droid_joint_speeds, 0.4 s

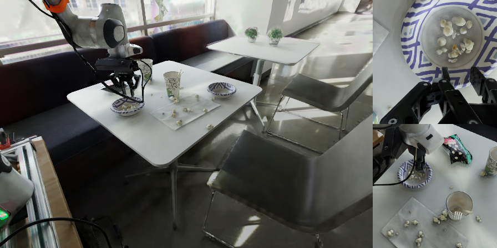R joints -2 24 29 -128 -20 148 -1, 481 255 67, 1 1 -100, -67 74 0, 35. Camera 189 -521 463, 51 63 -59, 77 -63 -1

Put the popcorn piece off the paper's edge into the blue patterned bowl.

[-0.06, -0.45, 0.13, -0.10, 0.40, -0.26, -0.25, 0.61]
